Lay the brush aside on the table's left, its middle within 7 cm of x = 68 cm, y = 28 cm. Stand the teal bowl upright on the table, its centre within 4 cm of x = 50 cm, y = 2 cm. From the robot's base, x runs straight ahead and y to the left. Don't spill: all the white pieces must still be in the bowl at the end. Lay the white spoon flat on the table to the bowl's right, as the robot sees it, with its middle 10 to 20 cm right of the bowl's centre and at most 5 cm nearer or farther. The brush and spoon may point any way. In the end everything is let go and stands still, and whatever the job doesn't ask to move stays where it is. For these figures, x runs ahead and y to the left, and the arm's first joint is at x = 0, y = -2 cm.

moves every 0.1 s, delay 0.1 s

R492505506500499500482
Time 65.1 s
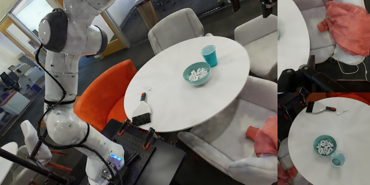C534 R547567369503599512536510407087e428519386

R483509512500499500482
R465518525500496500486
R450524535500494500500
R434530545500491500500
R424535550501489500500
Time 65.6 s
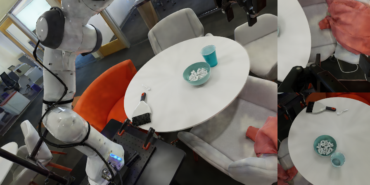C534 R538573378502600509540507408070e418515395

R418539551502486500500
R416541549502483501500
R416542547502481501500
R418542545502481501500
R421541545502480500500
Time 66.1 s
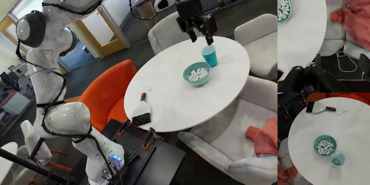C534 R510586398500600507556505418070e392508408

R423541544501480500500
R425540544501480500500
R427539545501480499500
R429538545501480499500
R431537545501481498500
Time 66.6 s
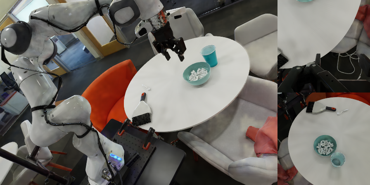C534 R482602417497600505575506434070e367505411

R433536544500481497500
R434535543500481497500
R435534542499481496500
R436535543499481496500
R437537544499481496500
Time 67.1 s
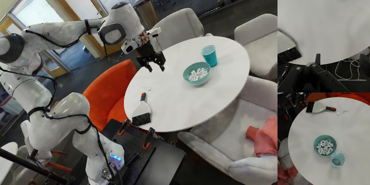C534 R454615436496600503589505455070e347508410

R437537545499481496500
R437537545499481496500
R438537546500482496500
R438538546500484497500
R439539546500485497500
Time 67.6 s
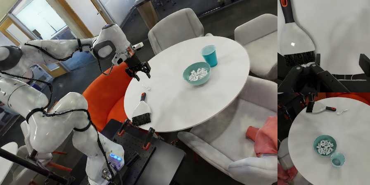C534 R428630454498600500597502477070e332513407

R440540547501489497500
R440541550501491498500
R445542549501495498500
R451543547501497498500
R469541536
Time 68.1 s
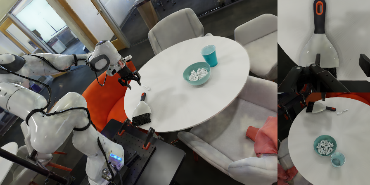C534 R403646469499600499600501491070e323520407

R485539525
R499526516
R506515512502503500500
R507505512502503501500
R504501513503502501500
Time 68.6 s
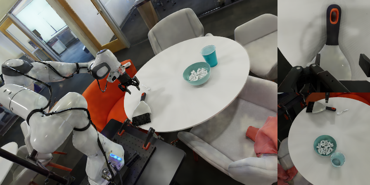C534 R399656472501600497600499491070e320527410

R501500512503502501500
R500500511503501501500
R500501509
R500501506
R500500503
